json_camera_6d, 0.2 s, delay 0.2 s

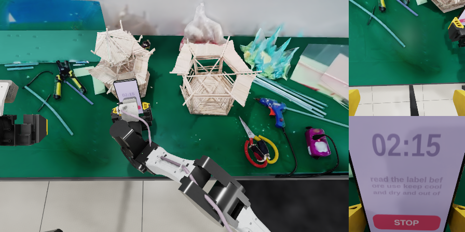R -150 -31 842, -15 -74 65, 99 -15 5, 76. L -359 23 553, 2 -3 100, 100 2 -2, 93. Camera 813, 0 -43 -90
{"right": {"position": [-0.150, -0.031, 0.842], "rotation": [-0.061, -0.651, -0.756, 0.987, -0.150, 0.049], "gripper": 0.076}, "left": {"position": [-0.359, 0.023, 0.553], "rotation": [0.018, -0.999, -0.029, 1.000, 0.018, -0.020], "gripper": 0.093}}

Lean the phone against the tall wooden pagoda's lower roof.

{"right": {"position": [-0.150, -0.034, 0.855], "rotation": [-0.061, -0.653, -0.755, 0.987, -0.153, 0.052], "gripper": 0.035}, "left": {"position": [-0.359, 0.023, 0.553], "rotation": [0.018, -0.999, -0.030, 1.000, 0.019, -0.020], "gripper": 0.094}}
